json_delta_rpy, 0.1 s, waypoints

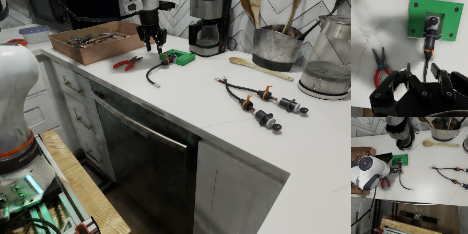R 592 157 75, 13 4 -99, 24 -97 -1, 50. Camera 37 -607 392, 54 61 -58, 75 -67 -2

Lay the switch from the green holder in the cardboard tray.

{"arm": {"position": {"x": 16.6, "y": -8.4, "z": 5.4}, "rotation": {"roll": -1.3, "pitch": 4.8, "yaw": -3.1}}}
